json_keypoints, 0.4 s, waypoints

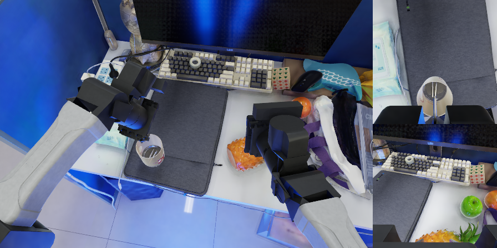R 466 -132 185, 83 21 -52, 25 -97 0, 39. L 402 163 182, 35 -7 -93, -18 -98 0, 3. Camera 159 -20 763, 47 12 -88, 20 -98 -2
{"right": {"points": [366.6, -157.6, 247.5, 458.4, -103.1, 185.1, 473.4, -160.5, 185.3]}, "left": {"points": [359.6, 171.6, 293.5, 399.9, 151.9, 181.6, 404.1, 174.5, 181.6]}}

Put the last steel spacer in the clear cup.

{"right": {"points": [367.0, -158.5, 248.7, 458.1, -103.0, 186.0, 473.7, -160.9, 186.2]}, "left": {"points": [374.6, 169.2, 276.8, 405.1, 152.7, 161.5, 408.9, 172.3, 161.4]}}
